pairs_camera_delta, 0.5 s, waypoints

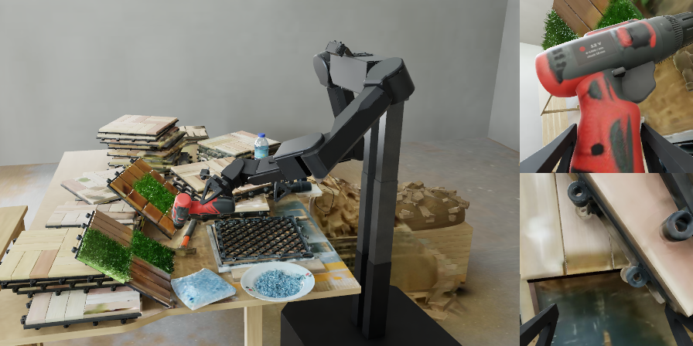R 62 82 2139, -40 86 30, -4 -34 94, 100. L -172 106 1733, -64 68 -36, 15 57 81, 57. Camera 878, 0 -94 -34

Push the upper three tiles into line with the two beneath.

R: position x=-17 y=+7 z=-21 rotation rx=-0.3 ry=-2.5 rz=+0.3 grip=-1 | L: position x=+1 y=+0 z=+0 rotation rx=+0.1 ry=+0.1 rz=+0.0 grip=-41
